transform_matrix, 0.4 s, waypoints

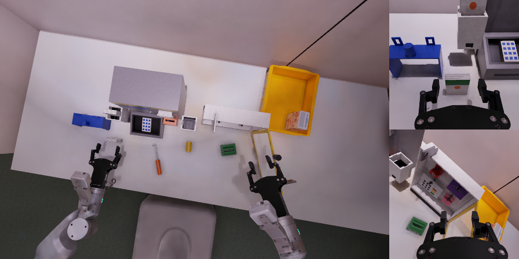R 562 -228 252, 84 29 -46, 50 -74 44, 41. L 528 256 76, 94 1 -34, 1 -100 -1, 61. Camera 605 -44 812, 5 1 -100, 14 -99 0
right matrix: 0.212 0.501 0.839 0.562 0.601 -0.744 0.293 -0.228 0.771 0.442 -0.459 0.252; gripper: 0.041
left matrix: 0.344 0.006 0.939 0.528 -0.004 -1.000 0.008 0.256 0.939 -0.006 -0.344 0.076; gripper: 0.061

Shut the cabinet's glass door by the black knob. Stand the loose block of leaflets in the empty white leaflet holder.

right matrix: 0.448 0.376 0.811 0.555 0.182 -0.927 0.329 -0.293 0.875 0.000 -0.483 0.264; gripper: 0.040
left matrix: 0.345 0.006 0.939 0.528 -0.005 -1.000 0.008 0.257 0.939 -0.007 -0.345 0.076; gripper: 0.062
